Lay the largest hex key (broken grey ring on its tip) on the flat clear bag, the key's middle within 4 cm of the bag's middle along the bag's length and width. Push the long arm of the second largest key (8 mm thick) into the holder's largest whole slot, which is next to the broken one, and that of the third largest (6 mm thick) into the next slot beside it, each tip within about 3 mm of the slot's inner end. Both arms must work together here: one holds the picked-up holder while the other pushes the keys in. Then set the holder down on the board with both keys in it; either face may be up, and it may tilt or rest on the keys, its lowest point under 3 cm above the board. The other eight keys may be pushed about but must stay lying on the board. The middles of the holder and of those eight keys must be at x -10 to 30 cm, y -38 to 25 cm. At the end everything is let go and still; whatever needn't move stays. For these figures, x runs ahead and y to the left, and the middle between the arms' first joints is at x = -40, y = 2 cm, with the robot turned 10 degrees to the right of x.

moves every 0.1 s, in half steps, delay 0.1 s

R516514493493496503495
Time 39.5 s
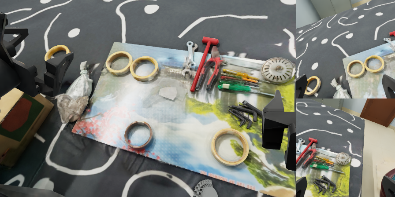C561 R546566281529536589594472480099e527562161 L440566318531536588584532457099e380562213

R529526485489492506495 L504498499
R556540482482494509482 L504496499
R570548485478496510485
R560538493484498509493
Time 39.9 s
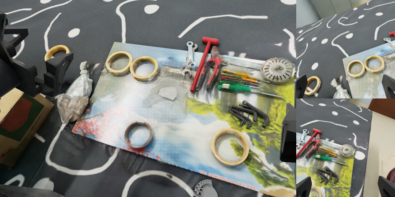C561 R551573278521546586597477488082e533560160 L440566318531536588584532457099e380562213

R554532516483506513479
R548538536480512519479
R535522543489508514489
R535524541489510516479
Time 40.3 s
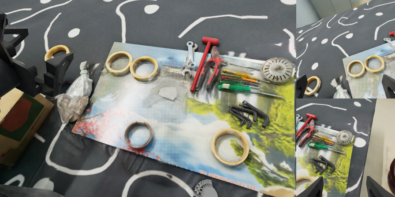C561 R561580281520559578598484488056e540558166 L440566318531536588584532457099e380562213

R533540541481512523478
R529534540486512520488
R517536542491518517490
R504560533486522518490
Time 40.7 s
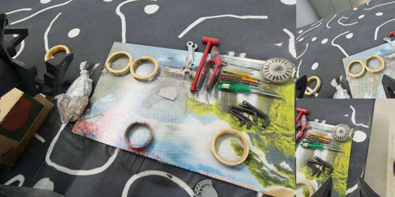C561 R568586288518569570598493481031e542557178 L440566318531536588584532457099e380562213

R491554525487514514494
R482548519492516509500
R477558512493524507500
R461564515492520511500
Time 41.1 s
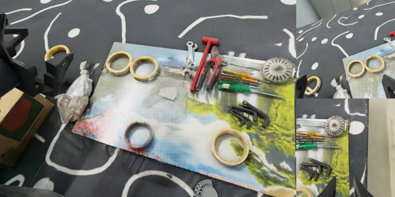C561 R569596291524576561594497467022e538559186 L440566318531536588584532457099e380562213

R458566517492520511500
R473564515493526507500
R468558516492522509500
R461562515492520511500
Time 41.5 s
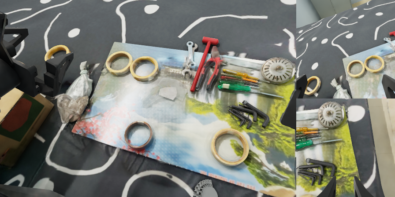C561 R564609293530580552588499452022e529560194 L440566318531536588584532457099e380562213

R471564513490524508500
R471562511490522508500
R471554513495514507500
R480548506495510505500
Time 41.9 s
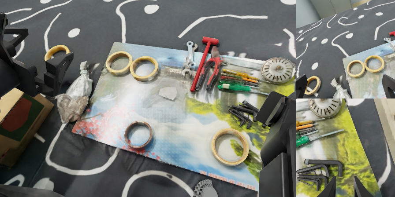C561 R559620296534584543579499439022e524560203 L440566318531536588584532457099e380562213

R488542500495508505500
R485532503497506506500
R485524505499506506500
R484516507499506506500
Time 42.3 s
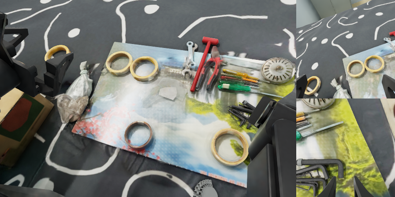C561 R559627295535585539577498436022e523558207 L440566318531536588584532457099e380562213

R486512508
R488512508e510494512
R489514506e510494510
R495514505
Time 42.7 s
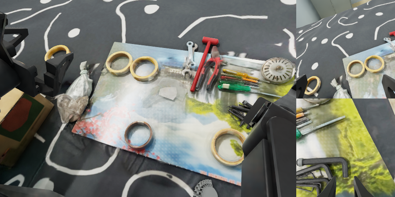C561 R556630296534586538575500433022e523557210 L440566318531536588584532457099e380562213

R506510503
R506502501
R506498501
R508498501
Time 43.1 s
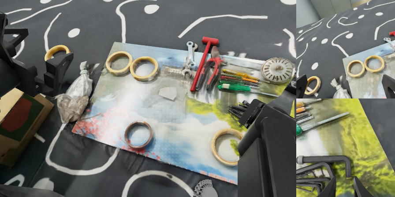C561 R556632296534586538575499434022e523556211 L440566318531536588584532457099e380562213

R506498501
R506498501
R508496501
R506496501
R508496501
R508496501
R508496501
R508496501
R508496501
R506496503
R504496503
R502496502
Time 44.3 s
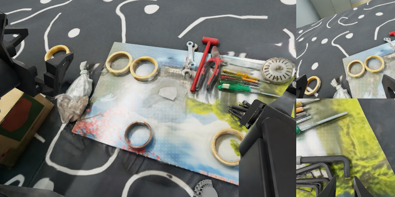C561 R556632296534586538575499434022e524556211 L440566318531536588584532457099e380562213

R502496502
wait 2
R504508503502498500500
R506516503
R510528500500496498500
R509540498
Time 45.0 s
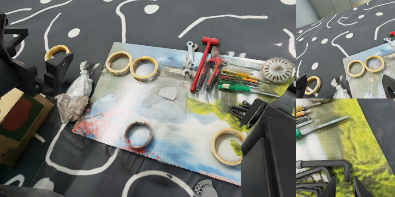C561 R557633298535585541576500435022e525555213 L440566318531536588584532457099e380562213

R504540491
R500534490493498503500
R495524493
R496518491
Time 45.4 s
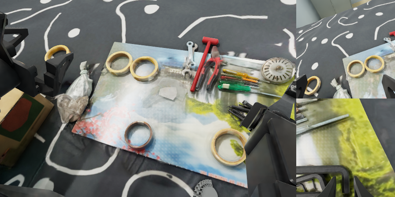C561 R559638298534584541577500436022e528552218 L440566318531536588584532457099e380562213

R497510493498500502478
R499506496500500500478
R500502500500500500490
R500502500500500502491
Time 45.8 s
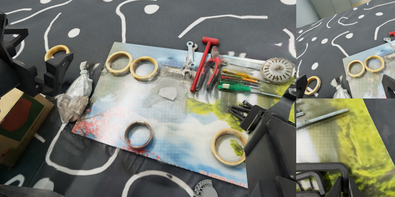C561 R559640297534585541577499437009e529551220 L440566318531536588584532457099e380562213

R500502500500500500491
hold
R500494500
R500488502
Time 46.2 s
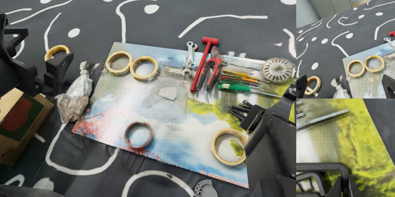C561 R559640297534585541577500437009e529551219 L440566318531536588584532457099e380562213

R503466507
R500456502
R499456504
R498456512505498497491
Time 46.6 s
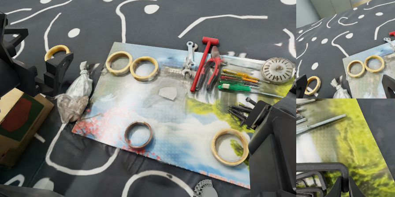C561 R559635297533586539577500436009e527554215 L440566318531536588584532457099e380562213

R498472510
R497486507503496496491
R492502499
R493506495
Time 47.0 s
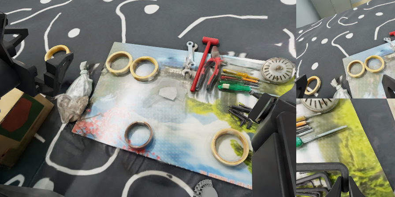C561 R560630299533585541576501436009e527555212 L440566318531536588584532457099e380562213

R493506495
R493506495
R493506495
R493506495
R493504495
R494502497
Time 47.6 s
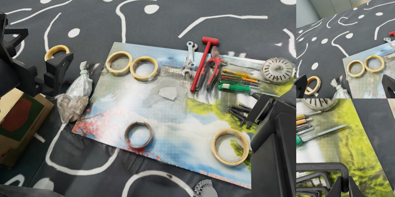C561 R560630298533585540577500436009e527555212 L440566318531536588584532457099e380562213

R496500501
R497498504
R497498504
R497498504
R497498504
R497498504
R497498504
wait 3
R488498508500494498491
R477498514501486496491
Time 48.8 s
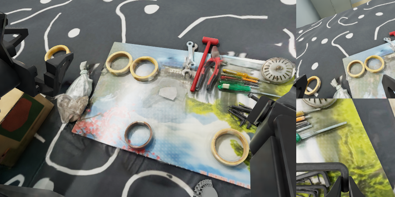C561 R559630298534585540578499437009e526556212 L440566318531536588584532457099e380562213

R455498524501474496491
R440498529499468494491
R429502529497466493491
R421504530499464496491
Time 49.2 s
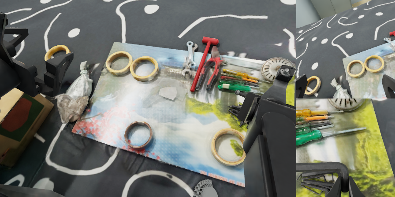C561 R552629303530584546588495452009e526555212 L440566318531536588584532457099e380562213

R420504524497462495491
R426502516497464495491
R424504512497464495491
R423502510499464496491
